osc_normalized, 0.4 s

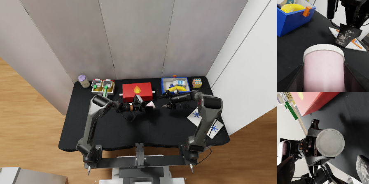R 311 -160 137, 8 89 -45, -36 -39 -84, 80. L 305 -79 93, 16 -96 -24, -82 -26 50, 49. Camera -199 -4 1042, 55 1 -83, -3 -100 -3

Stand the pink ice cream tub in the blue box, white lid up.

[0.000, 0.000, 0.000, 0.000, 0.000, 0.000, -0.60, 0.000, -0.006, -0.004, -0.002, -0.008, 0.002, 0.83]
